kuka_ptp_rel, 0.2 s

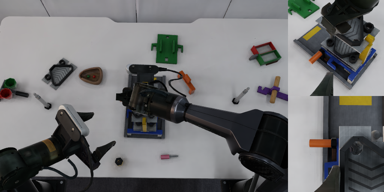R joints 60 108 -79 -30 58 76, 280 -6 173, 39 -2 -92, -4 -100 0, 79. L joints -50 41 -23 -7 22 7, 153 116 256, 49 -64 -59, -78 -62 3, 93. Camera -1 1 858, 38 0 -92, -1 -100 0

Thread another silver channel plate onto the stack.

R: GRIP(37.9)
L: GRIP(93.3)
